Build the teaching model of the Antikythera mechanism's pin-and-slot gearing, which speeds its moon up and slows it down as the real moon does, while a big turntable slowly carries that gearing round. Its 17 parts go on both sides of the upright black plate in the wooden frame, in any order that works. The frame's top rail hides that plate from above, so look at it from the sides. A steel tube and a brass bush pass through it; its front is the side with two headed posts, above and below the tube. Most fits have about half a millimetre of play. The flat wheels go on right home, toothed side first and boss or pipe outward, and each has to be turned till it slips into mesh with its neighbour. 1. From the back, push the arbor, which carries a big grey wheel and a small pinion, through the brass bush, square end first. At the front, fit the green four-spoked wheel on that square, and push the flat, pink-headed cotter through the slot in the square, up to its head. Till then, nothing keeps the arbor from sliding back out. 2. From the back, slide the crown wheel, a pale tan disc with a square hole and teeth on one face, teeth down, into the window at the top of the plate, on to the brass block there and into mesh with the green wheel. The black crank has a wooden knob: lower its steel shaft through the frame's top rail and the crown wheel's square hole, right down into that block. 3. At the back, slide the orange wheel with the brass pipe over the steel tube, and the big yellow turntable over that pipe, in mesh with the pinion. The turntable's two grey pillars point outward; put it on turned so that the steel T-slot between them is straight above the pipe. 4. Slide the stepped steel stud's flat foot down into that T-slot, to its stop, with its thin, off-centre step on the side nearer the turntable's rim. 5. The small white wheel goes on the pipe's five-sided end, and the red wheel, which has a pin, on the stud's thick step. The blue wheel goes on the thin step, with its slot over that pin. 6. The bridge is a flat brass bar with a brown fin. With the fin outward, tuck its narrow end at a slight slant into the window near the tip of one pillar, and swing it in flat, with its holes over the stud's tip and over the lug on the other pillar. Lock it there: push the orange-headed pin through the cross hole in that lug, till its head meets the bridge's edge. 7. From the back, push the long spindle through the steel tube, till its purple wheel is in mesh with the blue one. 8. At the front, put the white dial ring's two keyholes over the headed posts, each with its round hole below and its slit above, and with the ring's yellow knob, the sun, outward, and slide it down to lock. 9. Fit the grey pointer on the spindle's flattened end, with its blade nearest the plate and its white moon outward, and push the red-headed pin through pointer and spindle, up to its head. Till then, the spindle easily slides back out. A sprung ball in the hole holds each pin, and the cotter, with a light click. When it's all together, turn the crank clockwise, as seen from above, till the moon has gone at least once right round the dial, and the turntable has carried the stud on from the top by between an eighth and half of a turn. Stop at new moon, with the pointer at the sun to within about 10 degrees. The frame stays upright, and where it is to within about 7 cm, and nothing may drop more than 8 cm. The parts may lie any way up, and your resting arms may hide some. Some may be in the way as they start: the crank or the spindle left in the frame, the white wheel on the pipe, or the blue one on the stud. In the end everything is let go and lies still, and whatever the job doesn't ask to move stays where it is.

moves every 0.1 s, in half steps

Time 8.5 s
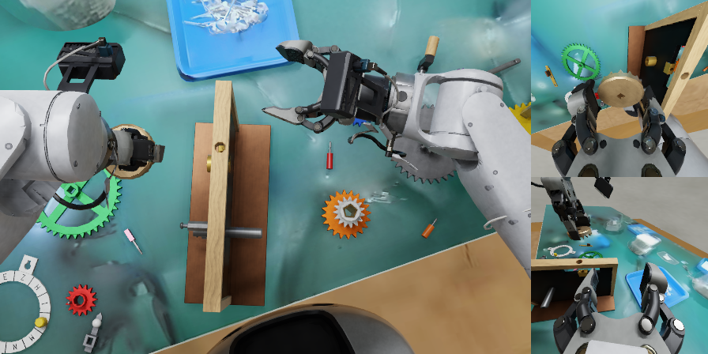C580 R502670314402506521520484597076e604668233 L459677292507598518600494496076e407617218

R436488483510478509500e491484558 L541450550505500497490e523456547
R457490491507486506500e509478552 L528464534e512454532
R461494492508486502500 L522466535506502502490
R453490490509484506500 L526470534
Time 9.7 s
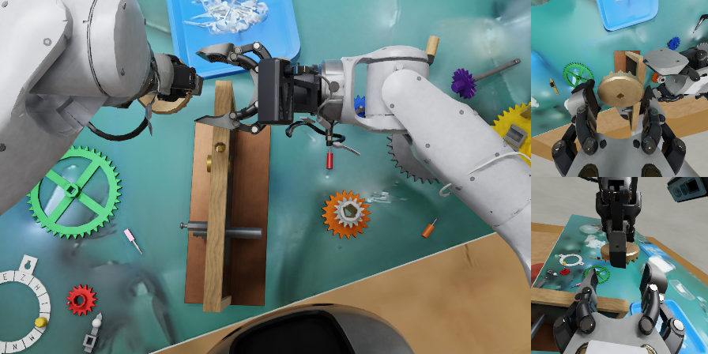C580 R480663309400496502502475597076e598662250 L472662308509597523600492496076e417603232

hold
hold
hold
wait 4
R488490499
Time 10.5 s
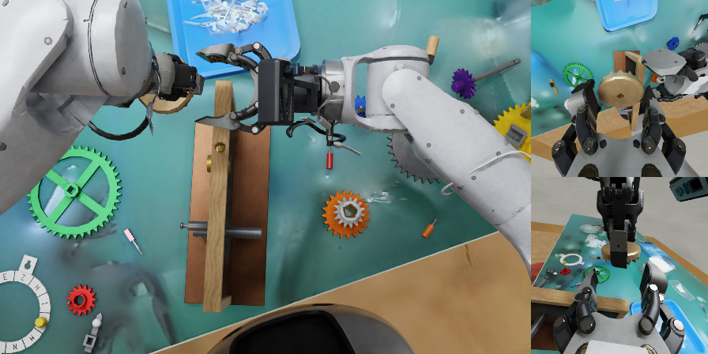C580 R480663309400497502502475597076e598662251 L472661308509597523600492496076e417603233

R478482496
R473476493
R477478494e495490517
R485486496e501488519
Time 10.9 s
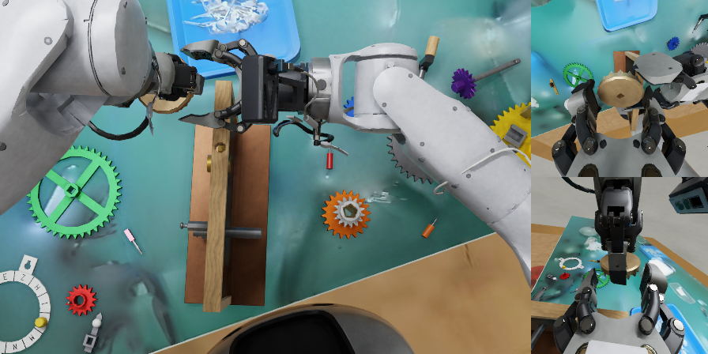C580 R476659308400496502503475597076e596661252 L472661308509597523600492496076e417603233

R492496498
hold
hold
R498500499499500502460
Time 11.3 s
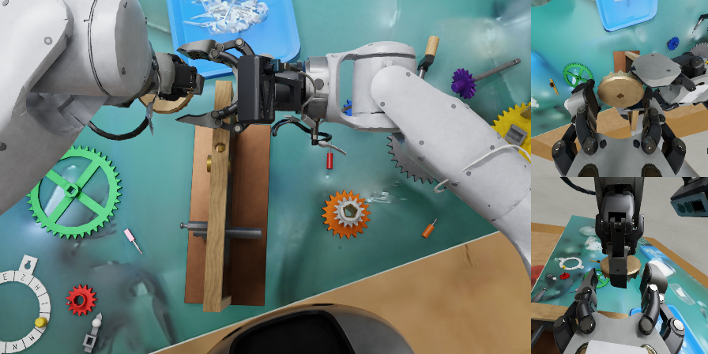C580 R475658308400496501502475597070e597661253 L472661308509597523600492496076e417603233

R498500499499500502460
R500502500500500500460
R501504498500498500460
R501504498500498500460
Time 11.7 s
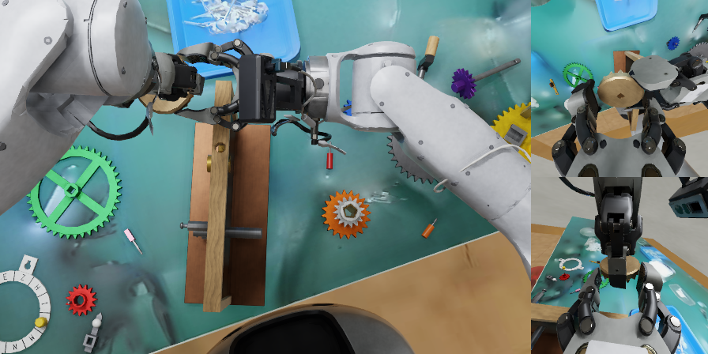C580 R475658308400495501502475597063e596661253 L472661308509597523600492496076e417603233

R498504499501500498460
R498502499
hold
hold
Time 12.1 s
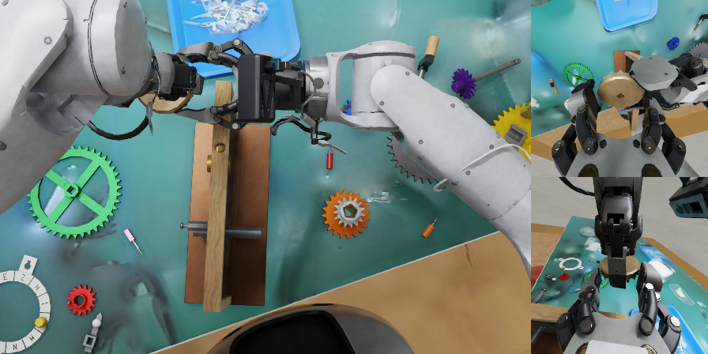C580 R475658308400496501502474597063e596660254 L472661308509597523600492496076e417603233

hold
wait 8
L501500498501500498514
L501500498501500498511
L500500500500500500510
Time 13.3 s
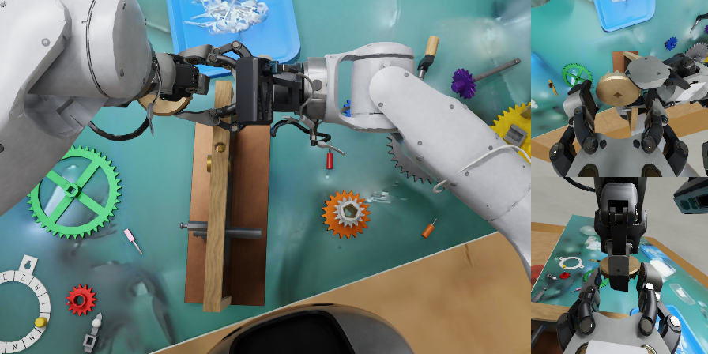C580 R475659308400497501502474597063e596661253 L473661308510597523599491495085e417603232

R501496502 L494504500
R501496502 L494504500
R501496502 L494504498
R501498502 L494504498
R501498502 L496504499
R501498502 L494504500
L491478494
L488454489
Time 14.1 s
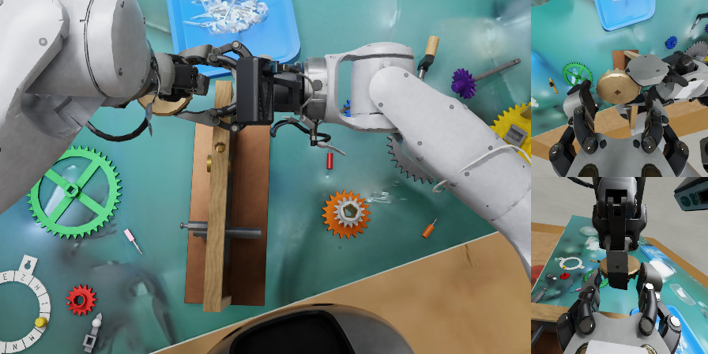C580 R475659308400496501502474597063e596661253 L473658307510597523599491495086e416602231

L468462473507498498500
L449484460514494495500e436486436
Re510490511 L447502459511494497500e441490435
R514506495498500501490e522490504 L448520462511496499500
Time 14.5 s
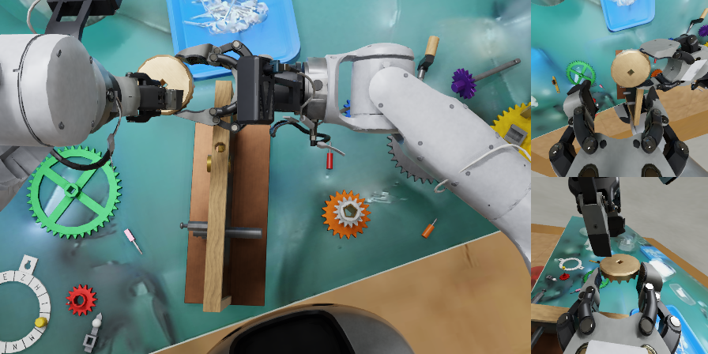C580 R475659308400496501502475597063e597660254 L465654301512594532599488497086e407600221

R526514488496498501490 L446536463511494497500
R533520486493500502490 L443548456511494497500
R521516489 L461534469507496498500
R533516486493500502490 L461532469507496498500
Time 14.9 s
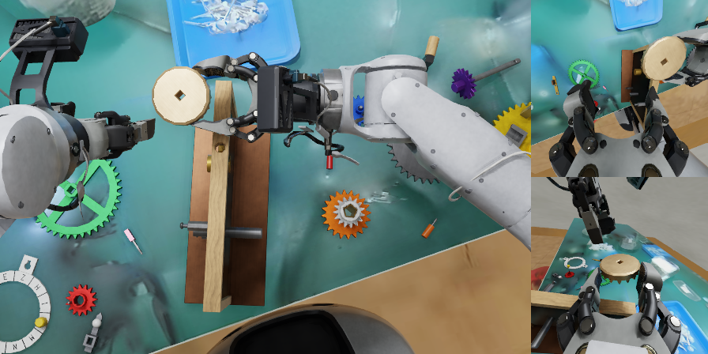C580 R480662305400494501502479598063e602660251 L457660295513591539599486499086e399604208

R546518481491500504490 L453536467512496495500
R558530478489500503490 L443548456512494495500
R539522483493500502490 L461536469507494498500
R540516482491500502490e541486486 L463534468505494497500
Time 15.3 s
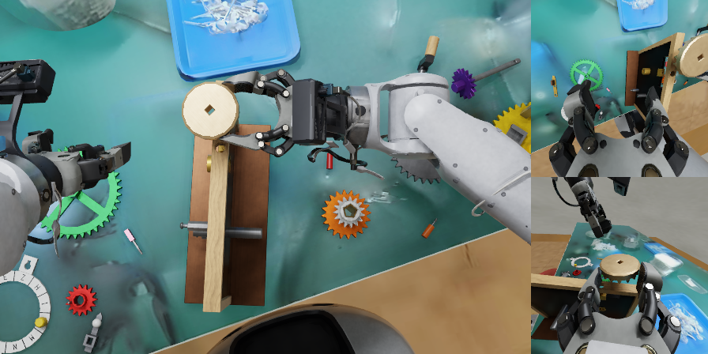C580 R489666302400492502503485599063e610659247 L449667289515587547598483500086e394607194

R550510476488500505490e548482482 L455536466509496496500
R561520471489500503490 L441548456511494497500
R542518480491500502490 L459536467507494498500
R541520484491500502490 L460540465505494497500
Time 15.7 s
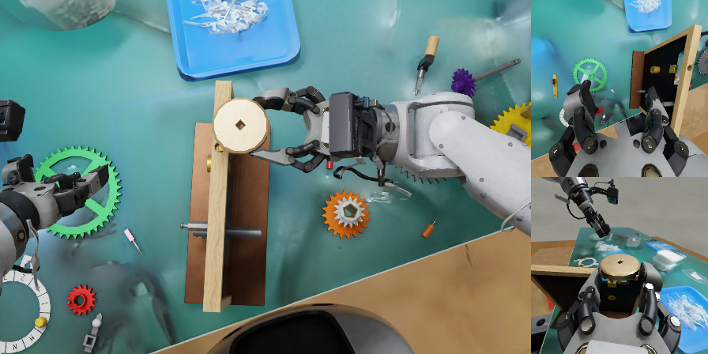C580 R498669298401489503504492600063e618657243 L441673283516582555598480502086e392607181

R547524479491500504490 L454540463510496494500
R554534475489500503490 L442550454509494496500
R536524482494500500490 L462538465504494499500
R517534492496500499490 L472530472501496498500
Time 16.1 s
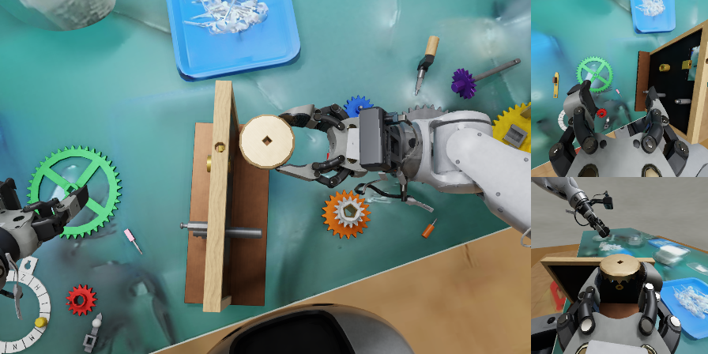C580 R506674294401487503504497600063e622655239 L433679278517577561597476503086e392604170

R505538497 L477524477502498499500
R502544494e490504506 L471526478502496501500
R500534494496500501490e494502507 L476524481502498501500
R501522496 L481518485
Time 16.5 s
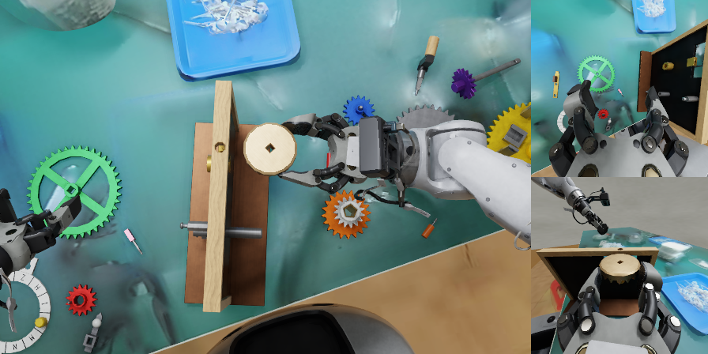C580 R507681293401487504504499600063e621656240 L430681275517575564597475503086e393603167

R494514498 L487514488
R488512499 L491508494
R487510501 L493506494
R489508501 L493506494
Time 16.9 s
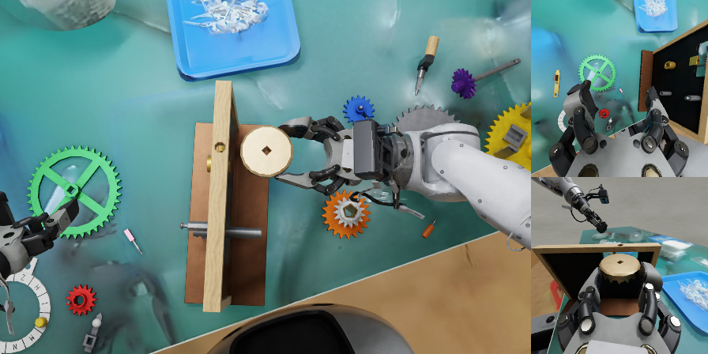C580 R506684293401487504504499600063e619657240 L429682274517575564597475503086e393603166

R489506501 L495506495
R487508501 L495506495
R489506501 L495506495
R492502500 L495506497
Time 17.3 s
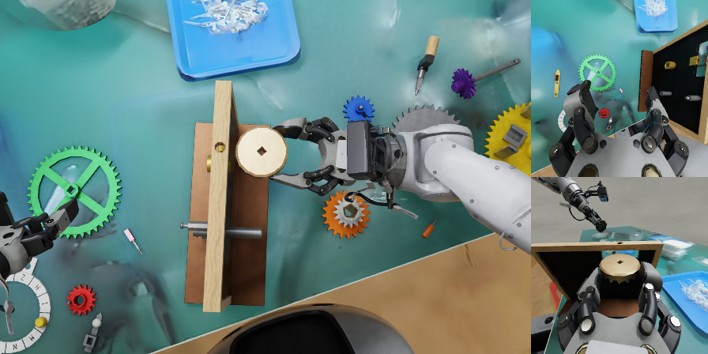C580 R504685293401487504504499600063e617658240 L429682274517575564597475503086e393603166

R496498499e501494511 L495506497
Re502494509 L495506495
L495506495
L495506495
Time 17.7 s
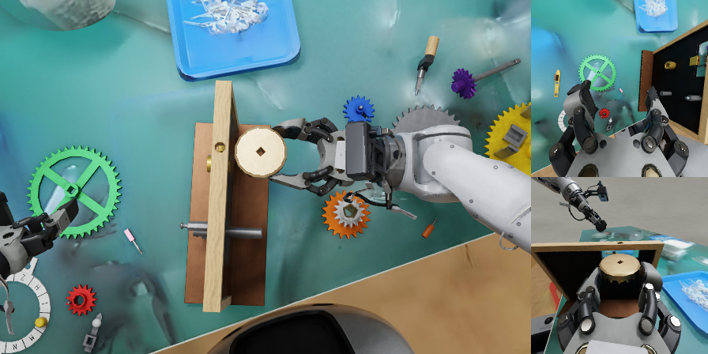C580 R504686293401487504504499600063e617658241 L429682274517575564597475503086e393602166

L495506495
L495506495
L497506497
L499504498
hold
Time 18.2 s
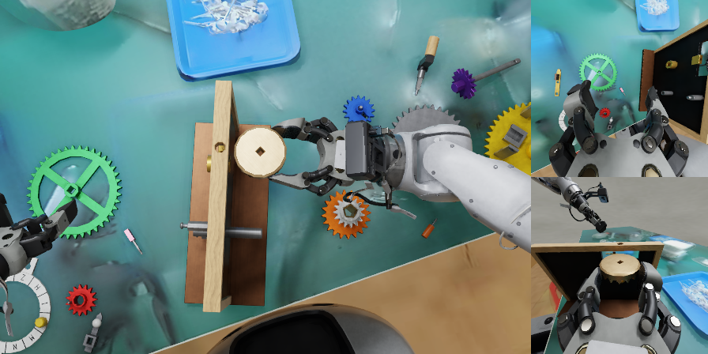C580 R504685293401487504504499600063e617658241 L429683274517575563597476503086e393602166

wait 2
R500504500
R500506500
R500508500501500502490
R499508498
R499508498
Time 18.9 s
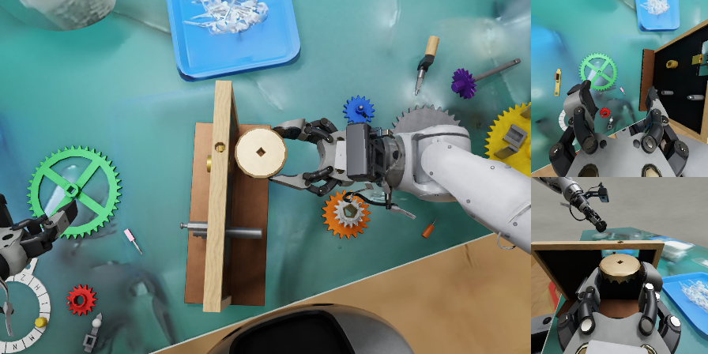C580 R504686293401486504504498600063e616658241 L429683274517576563597476503086e393602166

hold
R494502500
R487502501
R485502500
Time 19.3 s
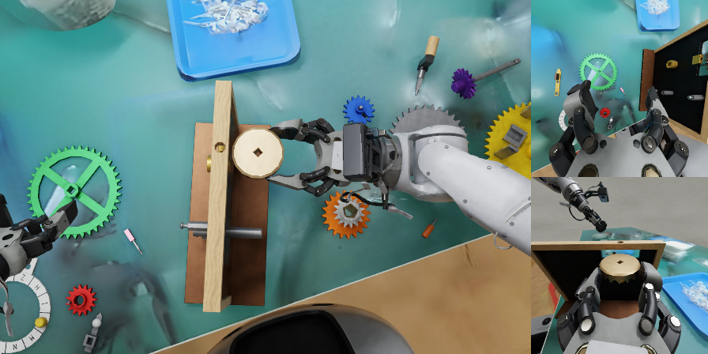C580 R502686293401486504504498600063e616659242 L429683274517576563597476503086e393602166

R487502501
R488502499
R490502499
R490502499
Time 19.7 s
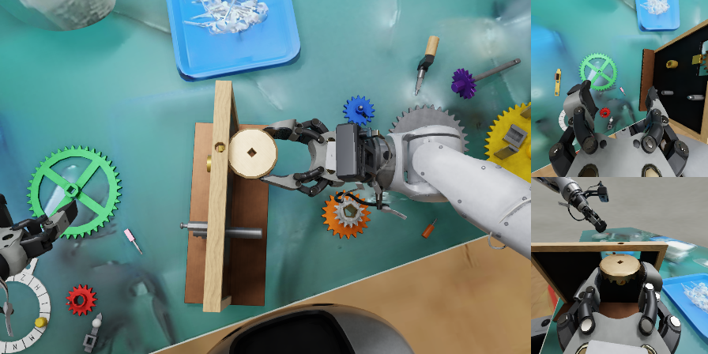C580 R501687293401486504504498600063e614659242 L429683274517576563597476503086e393602166

R494502500e497496510
R494500500e497496510
R494500498
R494500498
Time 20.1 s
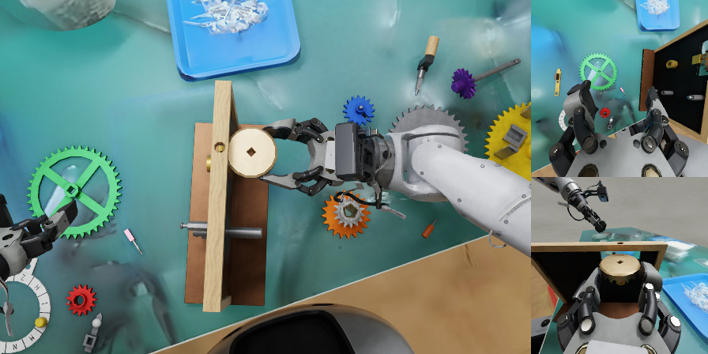C580 R501687293401486504504499600063e614659243 L429683274517576563597476503086e393602166

R494500498
R494500498
R494500498
R494500498
R494500498
R494500498
R494500498
R494500498
R494500498
R486500498
R475500500500498500490
R467500500
R466498495
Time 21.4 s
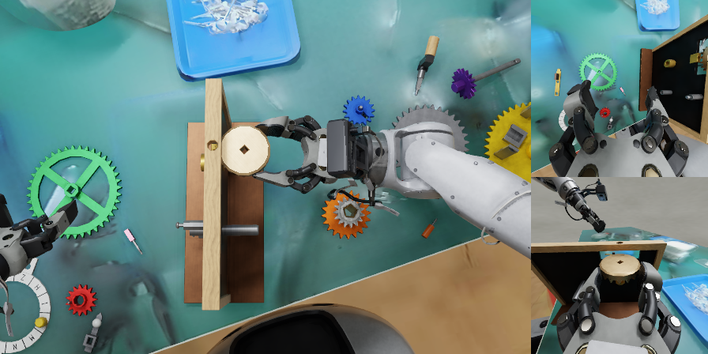C580 R498687294401486503504498600063e613659244 L429683274517576563597476503086e393602166

R475498493
R500500500
R500500500
R512502501
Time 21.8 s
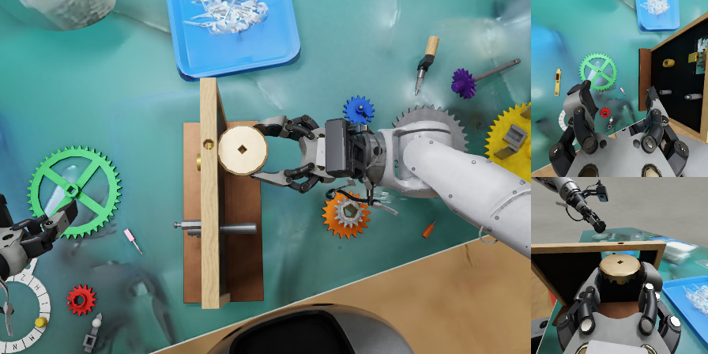C580 R498686294401485503503498600063e612660244 L429683274517576563597476503086e393602166

R508502500
R504504499
R501502496
hold
R504500499498494499490
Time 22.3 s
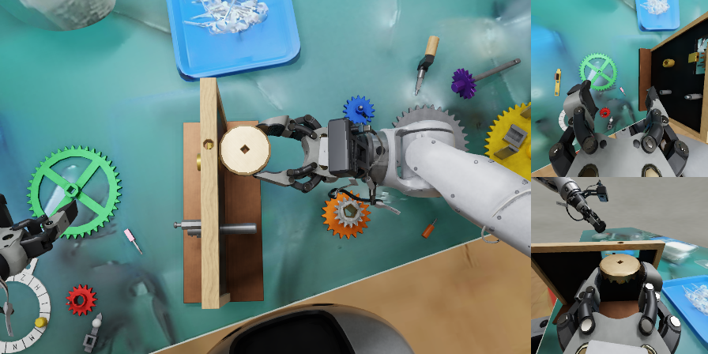C580 R498686294401486502502499600063e613659244 L429683274517576563597476503086e393602166

R508498502498488499490
R504498507500492500490
R500500506
hold
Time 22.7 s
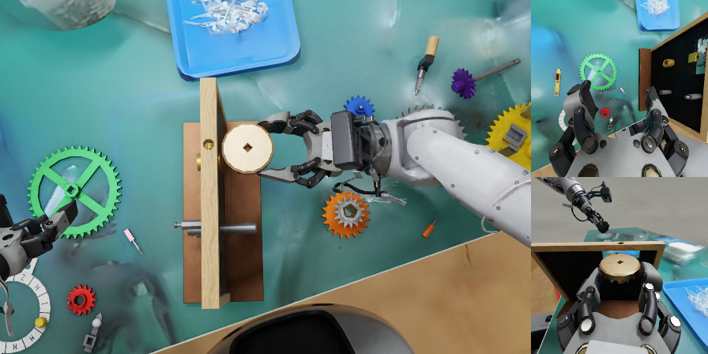C580 R499686295401486497498499600063e612658246 L429683274517576563597476503086e393602166

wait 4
R501498502
R501494502504502501490
R501496502
hold
